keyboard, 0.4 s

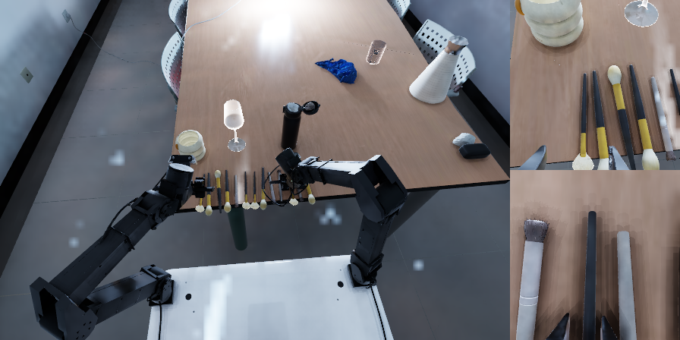R 119 868 539, -4 91 42, 100 -1 10, 19. L -212 709 448, 2 67 74, 100 1 -4, 39. Camera 881, -1 82 57, 100 2 0

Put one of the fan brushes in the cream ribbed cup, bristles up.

R> f1 x19 L> x1
